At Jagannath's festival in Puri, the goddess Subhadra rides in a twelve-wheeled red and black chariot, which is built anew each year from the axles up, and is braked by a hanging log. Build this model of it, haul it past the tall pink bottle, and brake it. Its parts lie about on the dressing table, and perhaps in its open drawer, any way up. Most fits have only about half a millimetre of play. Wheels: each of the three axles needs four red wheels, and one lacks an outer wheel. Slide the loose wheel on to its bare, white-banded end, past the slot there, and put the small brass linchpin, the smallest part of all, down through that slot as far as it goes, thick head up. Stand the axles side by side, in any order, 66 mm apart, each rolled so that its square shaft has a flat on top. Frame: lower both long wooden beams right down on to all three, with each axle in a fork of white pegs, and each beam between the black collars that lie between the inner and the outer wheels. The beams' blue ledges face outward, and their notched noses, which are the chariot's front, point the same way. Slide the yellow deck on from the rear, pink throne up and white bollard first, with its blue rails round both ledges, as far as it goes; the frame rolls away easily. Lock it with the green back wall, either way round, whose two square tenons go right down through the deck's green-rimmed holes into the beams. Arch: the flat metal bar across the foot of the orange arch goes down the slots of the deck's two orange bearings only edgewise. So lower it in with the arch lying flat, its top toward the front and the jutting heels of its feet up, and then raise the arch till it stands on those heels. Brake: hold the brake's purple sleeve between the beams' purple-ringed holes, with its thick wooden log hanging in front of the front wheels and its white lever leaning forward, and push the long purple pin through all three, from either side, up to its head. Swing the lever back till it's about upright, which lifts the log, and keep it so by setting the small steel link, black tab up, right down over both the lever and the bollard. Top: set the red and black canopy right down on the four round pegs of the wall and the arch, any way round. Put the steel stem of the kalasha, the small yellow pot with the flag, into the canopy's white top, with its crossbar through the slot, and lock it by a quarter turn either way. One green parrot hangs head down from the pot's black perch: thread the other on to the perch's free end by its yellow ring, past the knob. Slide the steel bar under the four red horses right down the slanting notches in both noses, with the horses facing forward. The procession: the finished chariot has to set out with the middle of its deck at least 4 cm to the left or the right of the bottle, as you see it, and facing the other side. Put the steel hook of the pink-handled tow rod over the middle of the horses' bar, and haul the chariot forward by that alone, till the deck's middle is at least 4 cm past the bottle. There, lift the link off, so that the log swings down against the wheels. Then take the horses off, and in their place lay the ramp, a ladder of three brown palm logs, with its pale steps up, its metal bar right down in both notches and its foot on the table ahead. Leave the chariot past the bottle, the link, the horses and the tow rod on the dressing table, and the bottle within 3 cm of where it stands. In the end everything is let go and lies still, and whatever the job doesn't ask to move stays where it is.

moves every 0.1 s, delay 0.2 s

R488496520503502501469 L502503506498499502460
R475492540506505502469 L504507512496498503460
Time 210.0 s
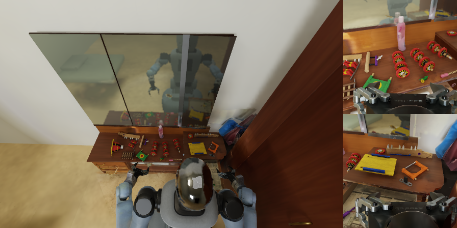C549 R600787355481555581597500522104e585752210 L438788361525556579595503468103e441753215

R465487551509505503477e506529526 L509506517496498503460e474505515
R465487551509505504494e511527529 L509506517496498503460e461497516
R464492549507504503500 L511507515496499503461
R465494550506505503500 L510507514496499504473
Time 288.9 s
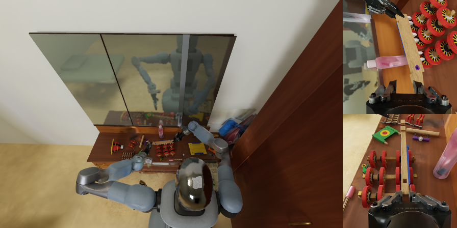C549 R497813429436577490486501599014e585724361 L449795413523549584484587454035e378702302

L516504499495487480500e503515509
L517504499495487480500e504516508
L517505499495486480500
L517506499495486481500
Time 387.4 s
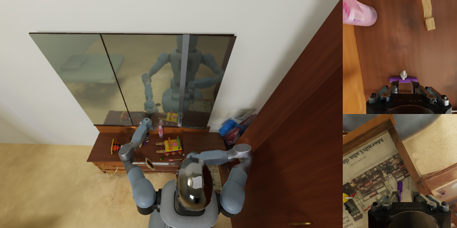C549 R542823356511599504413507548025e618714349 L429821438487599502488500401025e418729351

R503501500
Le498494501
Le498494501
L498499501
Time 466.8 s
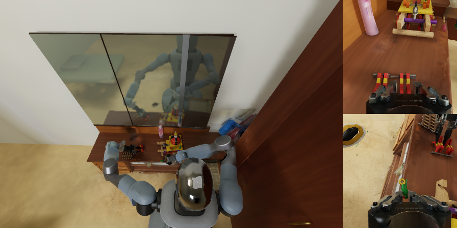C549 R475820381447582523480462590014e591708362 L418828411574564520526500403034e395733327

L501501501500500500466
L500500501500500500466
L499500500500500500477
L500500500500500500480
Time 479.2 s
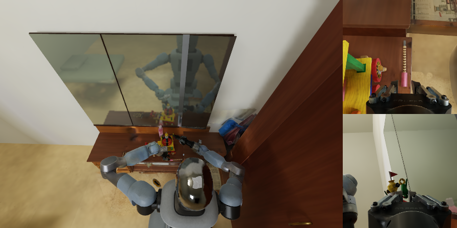C549 R500771421411468532527521594013e613755330 L492823387544589508503507400028e393725328

R498501500500499499490
R497501500
R496500500e494509495
R494500499e493511494
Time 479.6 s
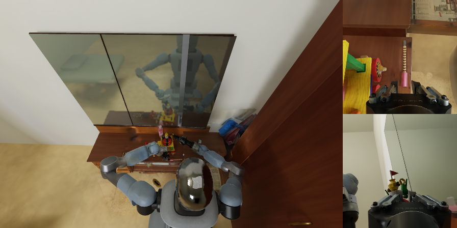C549 R500772420411468531526521594013e612756330 L492823387544589508503507400028e393725328

R495499500
R494499500
R494499499
R494499499
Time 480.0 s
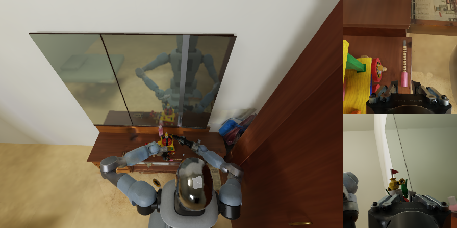C549 R498772420410469531525521594013e611758329 L492823387544589508503507400028e393725328

R494500499
R495500498e495506497
R498499499e496506496
hold
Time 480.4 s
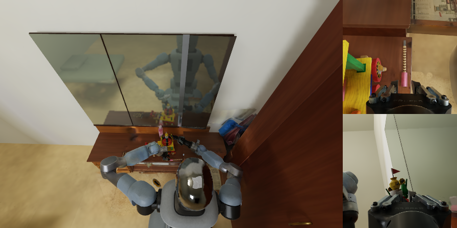C549 R496772420410469531525521595013e610759329 L492823387544589508503507400028e393725328

hold
hold
hold
R499500499500500500524 L503505500
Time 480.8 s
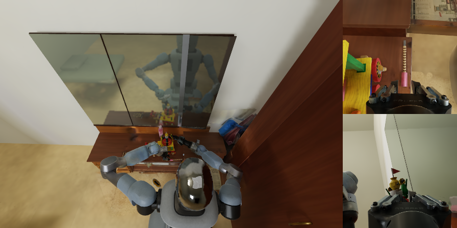C549 R496772420410469531526521594013e609760328 L492823387544589508503507400028e393725328

R499500499500500500524 L506511501
R500500500500500500520 L508515500
R501500501500500500506 L508516499499500499500
L508516499
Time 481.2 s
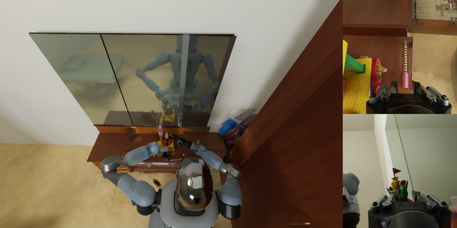C549 R495772420410468531525521595032e609760328 L493826387544589508503508400028e394727329

Re497505497 L508516500
R506502498e499506493 L506511499
R512505496 L504506499
R514507490 L502503500500499500472
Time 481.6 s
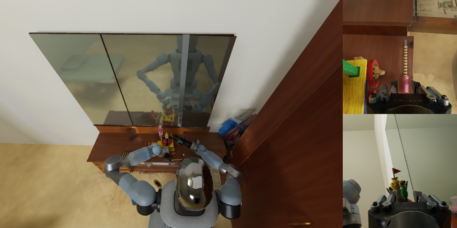C549 R495771420410468531525521595035e609761327 L496831387545589507503507400028e397730331

R513505486 L502502499500500500472e501494505
R508502481 L501501499500500500482e501492505
R505501479 L500501498500500500487
R503500483e505507483 L501501499500500500487
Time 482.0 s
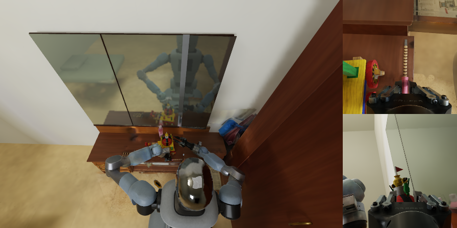C549 R500774416410469531525521594035e613761323 L497832388545589508504507400014e397729332

R502501489e501508486 L501501499500500500487
R501499496
R500499498
L500492496
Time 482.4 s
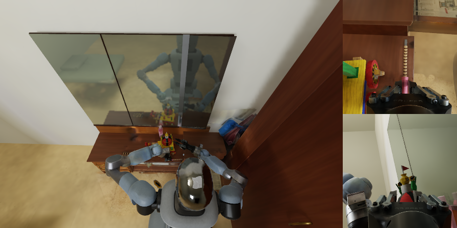C549 R502774410410468531525521594035e615763317 L497832388545589508504507400014e397728332

L500483494
L501478495
L502478497
L502484498e496487501
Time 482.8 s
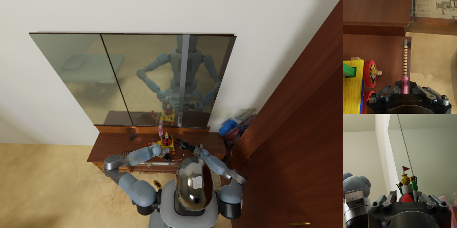C549 R502774410410468531525521594035e615763317 L496830386544589508504507400014e396727331

L501489499e498488503
Re497504497 L500494501
Re497504497 L500496501
L501497501
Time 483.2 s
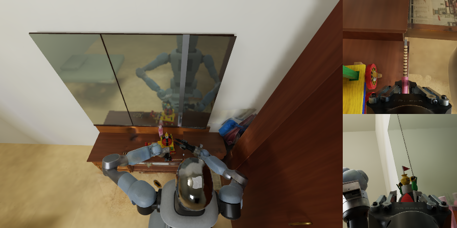C549 R502774410410469531525521594035e615763317 L497825385544589508504507400014e395723331

L501498501
L501498501
L501498501
L501498501
hold
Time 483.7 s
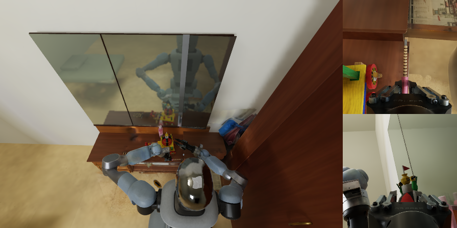C549 R502774410410468531525521594035e615764316 L497824385544589508504507400014e395723331

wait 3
L480490502
L461480503500499501490
L448476507501497502490
L453475505
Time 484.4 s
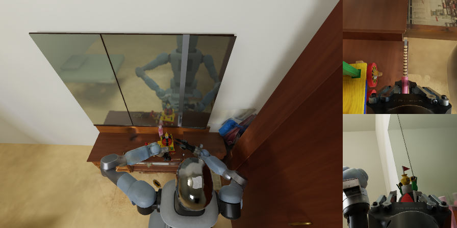C549 R502774410410468531525521594035e615764316 L492821385545589507504506400014e392720329

L452476507501498501490
L451476509502498502490
L451477512502498502490
L452478515
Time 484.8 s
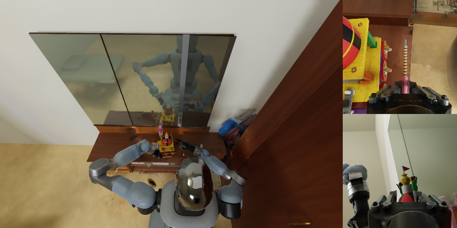C549 R502774410410468531525521594035e615764316 L472812386543590509506507400014e384712317

L450481520501497501490
L448483523502497502490e495499485
L449486526502497502490e497502491
L451488527501497501490
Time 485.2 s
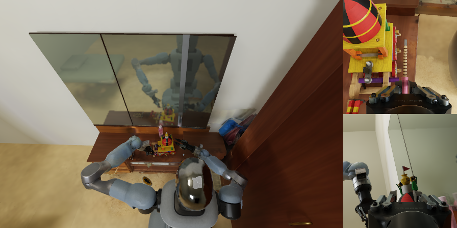C549 R502774410410468531525521594035e615764316 L453803391541590511508509401014e380707309

L450490528500497502490
L449489531501497502490
L451491532501497501490
L450494531501497501490
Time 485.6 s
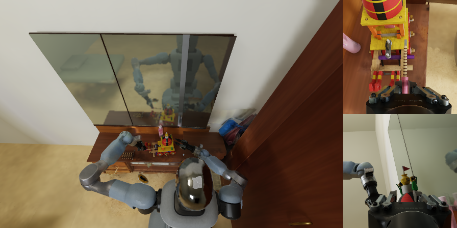C549 R502774410410468531525521594035e615764316 L434798401540591513510510401014e380708307

L469512521501497501490
L487529510e505515508
L500537499e505517507
L502534498
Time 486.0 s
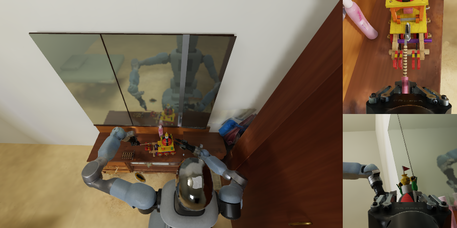C549 R502774410410468531525521594035e615764316 L419799411538591516513512402014e382709312

L500523500
L499516499
L498508499
L499505499
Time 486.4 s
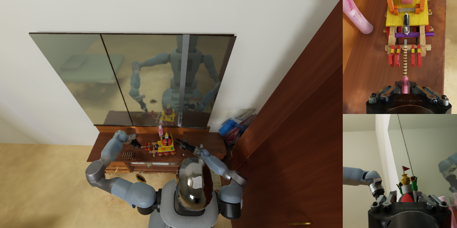C549 R502774410410468531525521594035e615764316 L420810411539591516513512402014e383713314

L499503499
L499502499
L499502499
L499502499
L499502499
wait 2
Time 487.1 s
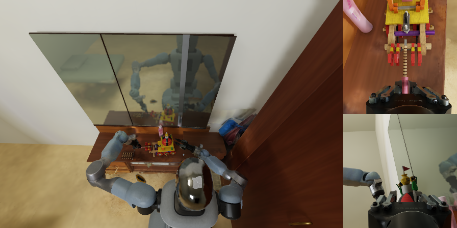C549 R502774410410468531525521594035e615764316 L420811411538591516513512402014e383714314

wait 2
L499507500
L498513500500501501490
L498515500
L499512500
L495507500
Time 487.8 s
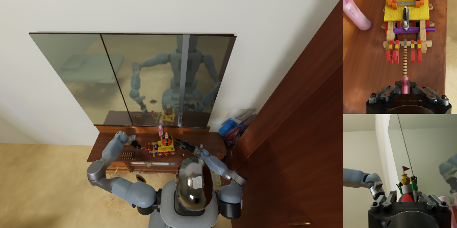C549 R502774410410468531525521594035e615764316 L420815411538591515512512401014e384715315

L493505498
L486501499
L480501498
L474500497
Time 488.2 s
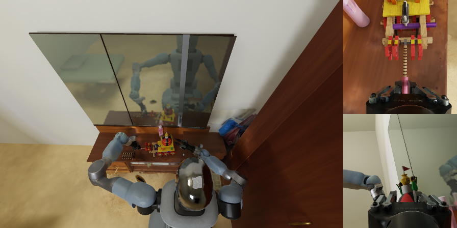C549 R502774410410468531525521594035e615764316 L418817411538591515512512401014e384716315

L473500497
L473500497
L474500497
L474500497
